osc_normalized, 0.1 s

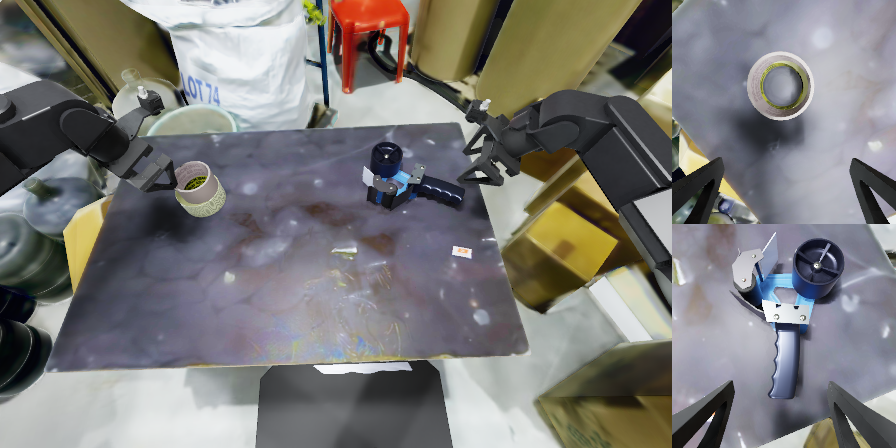R 590 -241 139, 20 50 -84, 92 -38 -1, 74. L 569 357 186, 22 -7 -97, -58 -81 -7, 99. Base. Camera 212 24 613, 48 0 -88, -4 -100 -2

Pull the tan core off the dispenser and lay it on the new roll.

[-0.003, -0.008, 0.016, 0.000, 0.000, 0.000, -0.50, -0.016, 0.011, 0.010, 0.000, 0.000, 0.000, -1.00, 0.000, 0.000, 0.000]
